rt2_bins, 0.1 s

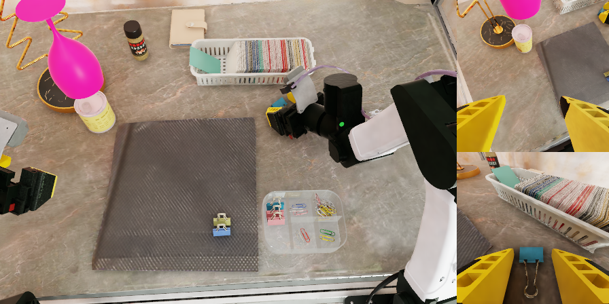R 437 -147 15, 69 52 -50, 60 -80 1, 54. L 235 304 166, 52 -25 -82, -42 -91 1, 80. Camera -21 -11 703, 45 -1 -89, -5 -100 -1

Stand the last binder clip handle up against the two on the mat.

0 128 128 128 129 128 127 122 128 128 128 128 128 128 36
